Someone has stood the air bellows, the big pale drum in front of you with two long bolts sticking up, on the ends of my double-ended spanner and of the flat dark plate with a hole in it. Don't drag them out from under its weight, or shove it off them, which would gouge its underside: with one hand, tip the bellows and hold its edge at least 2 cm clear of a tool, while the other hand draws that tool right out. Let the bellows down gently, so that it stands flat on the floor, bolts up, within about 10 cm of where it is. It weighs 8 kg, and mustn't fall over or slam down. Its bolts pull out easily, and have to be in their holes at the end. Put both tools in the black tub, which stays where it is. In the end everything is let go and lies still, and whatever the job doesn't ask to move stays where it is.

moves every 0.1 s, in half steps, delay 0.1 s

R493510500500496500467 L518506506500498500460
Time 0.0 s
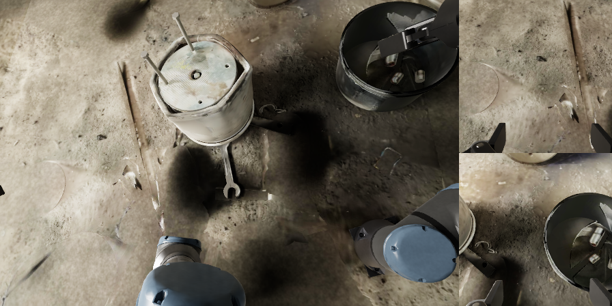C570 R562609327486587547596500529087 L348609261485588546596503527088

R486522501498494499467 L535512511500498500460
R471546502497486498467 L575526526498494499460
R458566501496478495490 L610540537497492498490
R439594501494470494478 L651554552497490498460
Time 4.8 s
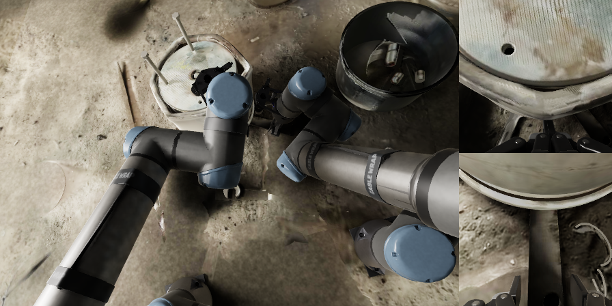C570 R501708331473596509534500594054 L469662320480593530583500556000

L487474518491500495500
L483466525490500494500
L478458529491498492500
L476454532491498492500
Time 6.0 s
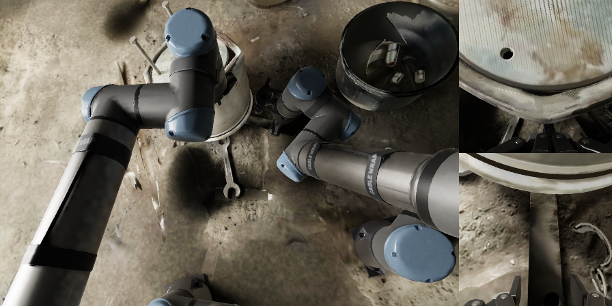C570 R501708331473596509534500594054 L464650328490598514583500556000

L472458535489498491500
L472460535489498491500
L472462535489498491500
L475464534491498492500
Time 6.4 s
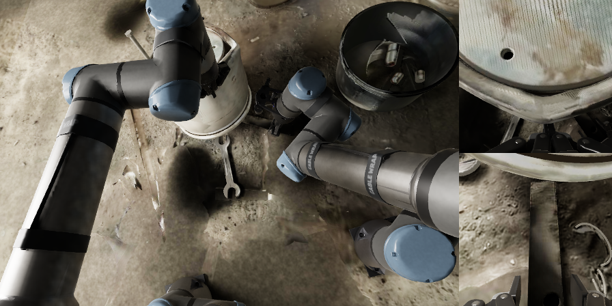C570 R501708331473596509534500594054 L462646332494599509583500556000

L475466534490500494500
L477470531491500495500
L479474527493500496500
L483480520
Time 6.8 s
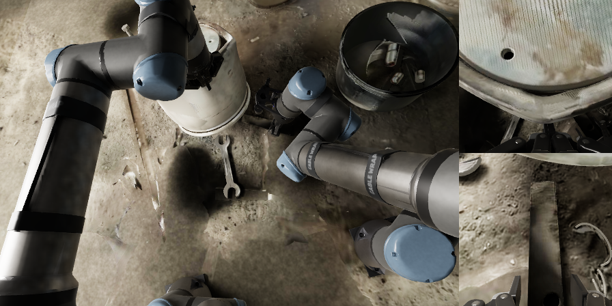C570 R501708331473596509534500594054 L460642335497600504583500556000

L487486513
L490492508
L492494505
L492496505
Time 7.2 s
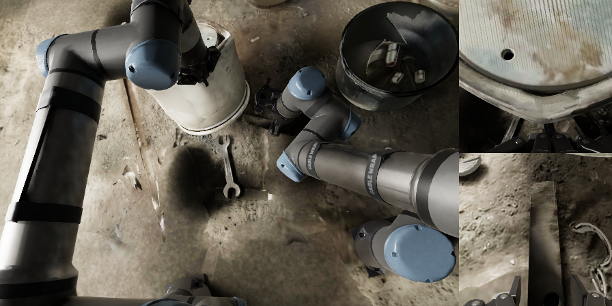C570 R501708331473596509534500594054 L459641336498600503583500556000

L494498503
L494498503
L494498503
L495498504
L495498504
L495498504
L494498503
R499502502 L494498503
R497502501 L494498503
R496504502 L494498503
R494504503 L494498503
R494504503 L495498504
R491502504 L495498504
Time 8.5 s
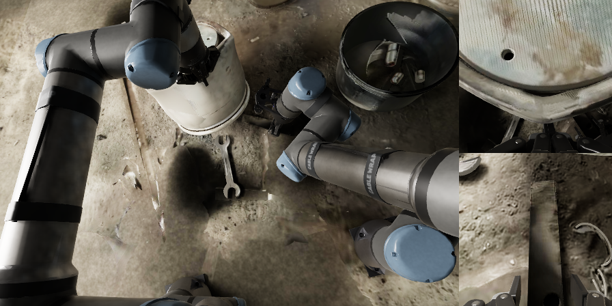C570 R501708331473596509534500594054 L459641336498600503583500556000

R491502504 L495498504
R491502504 L494498503
R491502504 L494498503
R491502504 L494498503
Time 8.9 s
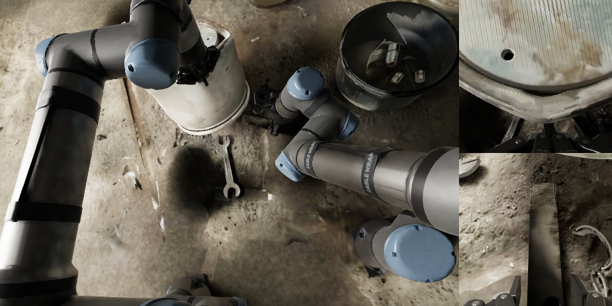C570 R500708332473596509534500594054 L459641336498600503583500556000

R491502504 L494498503
R492502502 L494498503
R492502502 L494498503
R492504502 L494498503
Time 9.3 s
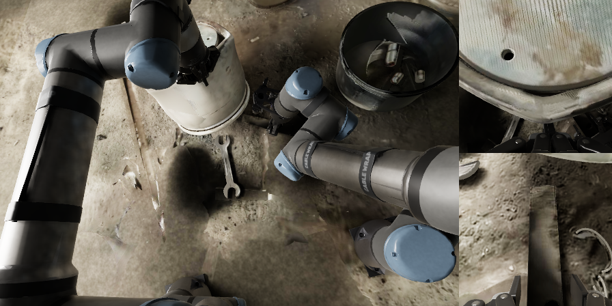C570 R499709332473596509534500594054 L459641336498600503583500556000

R492504502 L494498503
R491504504 L494498503
R491504504 L494498503
R491504504 L495498504
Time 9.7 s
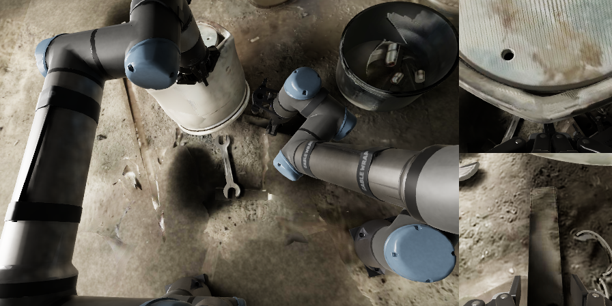C570 R498709332473596509534500594054 L459641336498600503583500556000

R491504504 L496498502
R492504502 L496496502
R492504502 L495496501
R495506501 L495496501
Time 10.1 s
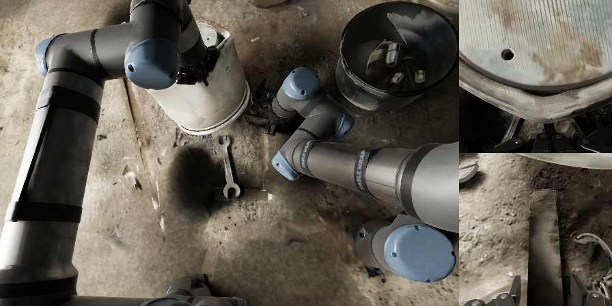C570 R498710332473596509534500594054 L459641336498600503583500556000

R495506501 L496496502
R497508501 L495496504
R497506501 L495498504
R497506501 L495498504
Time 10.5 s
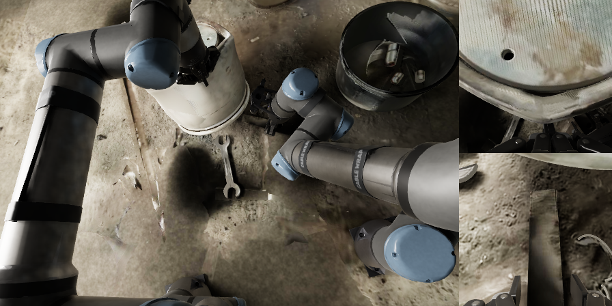C570 R497710332473596509534500594054 L459641336498600503583500556000

R497506501 L495498504
R498506499 L495498504
R500506500 L495498504
R500506500 L495498504
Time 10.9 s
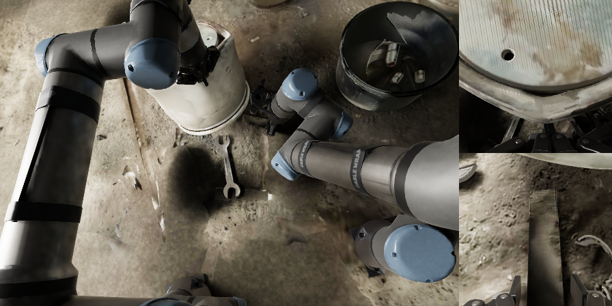C570 R497711333473596510534500594054 L459641336498600503583500556000

R500506500 L495498504
R500506500 L495498504
R500506500 L495498504
R500506500 L495498504
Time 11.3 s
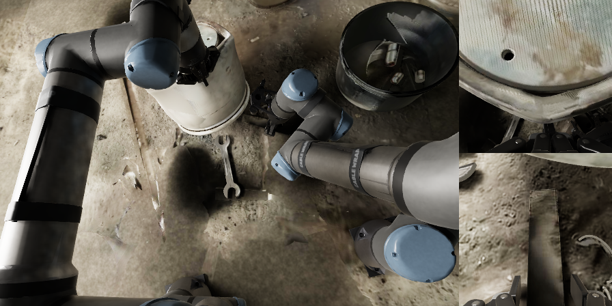C570 R497711333473596510534500594054 L459641336498600503583500556000

R500506500 L495496504
R500506500 L495496504
R500506500 L495496504
R500506500 L495498504
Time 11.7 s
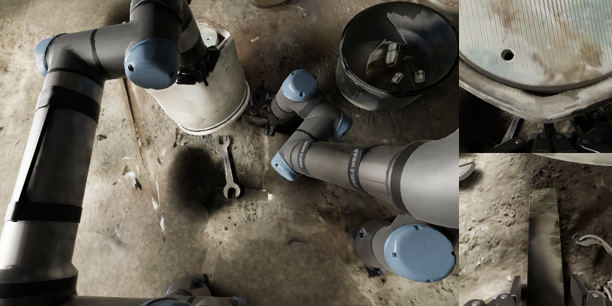C570 R497712333473596510534500594054 L459641336498600503583500556000

R500506500 L496498502
R500506500 L495498501
R500506500 L495498501
R500500500 L494498503
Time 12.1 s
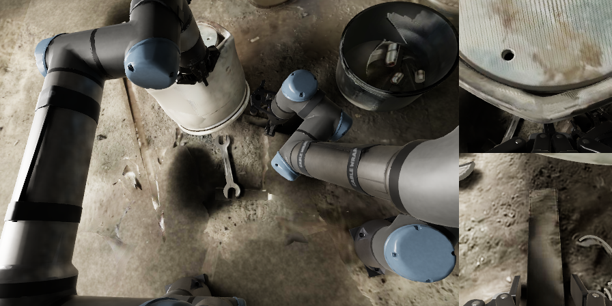C570 R497712333472596510534500594054 L459641336498600503583500556000

L495498504
R500498500 L495498504
R501496498 L495498504
R500494500 L496498502
R500494500 L496498502
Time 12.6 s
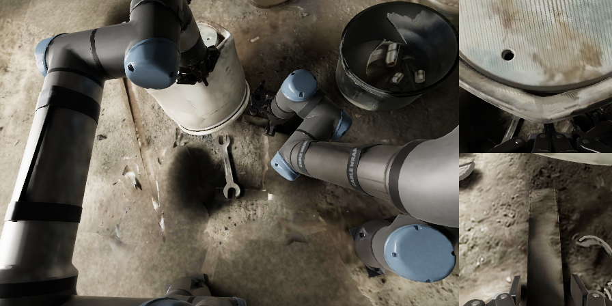C570 R497712333473596509534500594055 L459641336498600503583500556000

R497494501 L496498502
R497496501502500501460 L496498502
R497496501502500501460 L495498504
R497496501502500501460 L495498504
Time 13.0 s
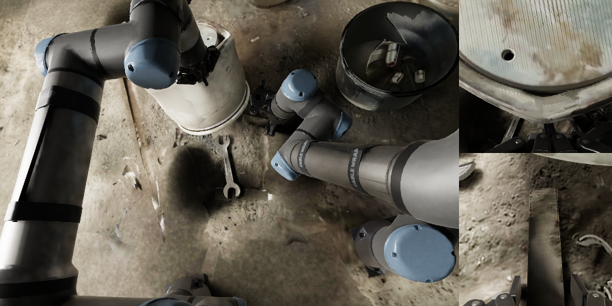C570 R497712333473596510534500594055 L459641336498600503583500556000

L494498503
R498498499500500500460 L496498502
R500498500500500500462 L496498502
R512496495500500500462 L496498502
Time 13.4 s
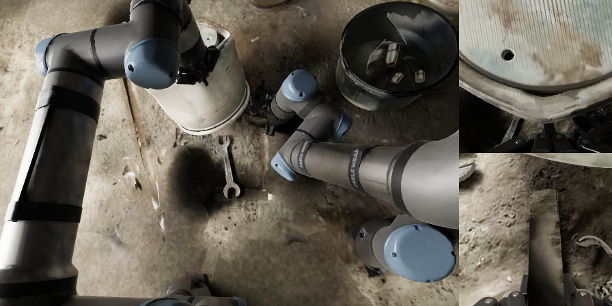C570 R497711333473596510533500594038 L459641336498600503583500556000

R524492491500500500462 L495498504
R555492481 L495498504
R583490473 L495498504
R604484469 L494498503
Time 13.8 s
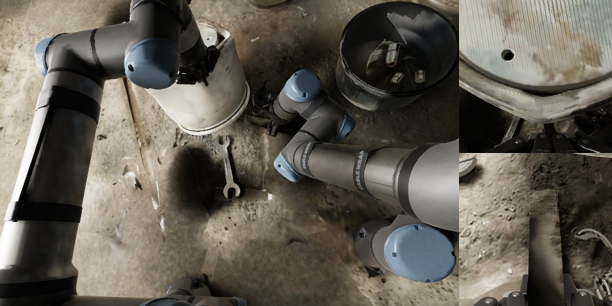C570 R501711331473596510533500594038 L459641336498600503583500556000

R617478467499502502490 L494498503
R612440480499508502490 L495498504
R605404492500514500490 L495498504
R593358508500520500490 L495498504
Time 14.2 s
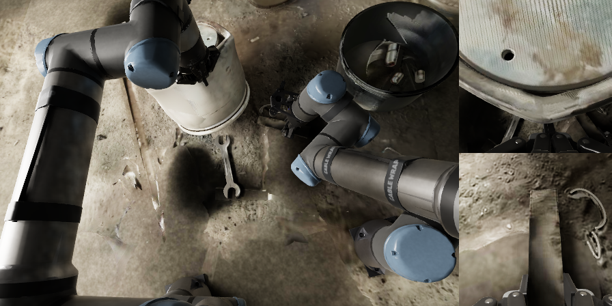C570 R515706328473596510535500594038 L459641336498600503583500556000

R583324521500526500490 L495498504
R582308534500532500490 L495498504
R586304544500536500490 L494498503
R599318553502544501490 L494498503
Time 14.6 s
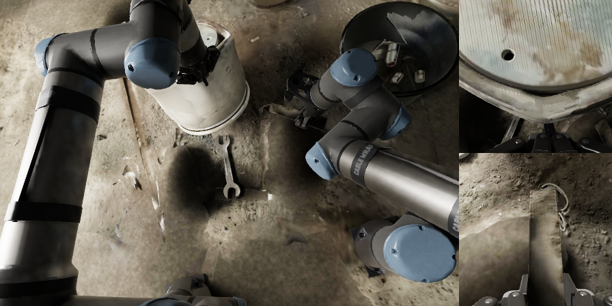C570 R525686331474596513545500589038 L459641336498600503583500556000

R611336563502550501490 L494498503
R629364576502558501490 L495498504
R645388585500566500490 L496498502
R665420598500574500490 L496498502
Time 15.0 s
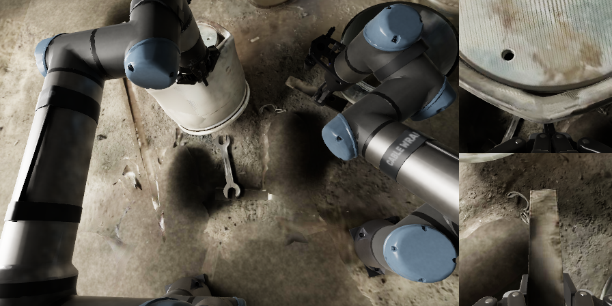C570 R538667339478596519563500577038 L459641336498600503583500556000

R681442607500582500490 L495498504
R693462614500588500490 L495498504
R700476618499592502490 L495498504
R691484613499586502490 L494498503
